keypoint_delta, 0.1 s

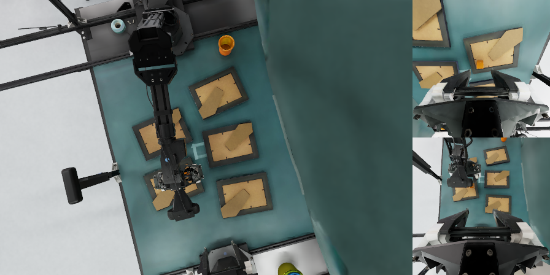R 37 657 -269, -15 80 58, 97 0 25, 65. L -82 841 -98, 2 99 -11, -97 0 -22, 55. Camera 940, 0 100 4, 100 0 0

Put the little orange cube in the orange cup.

R500500500 L503550498505502509495501509
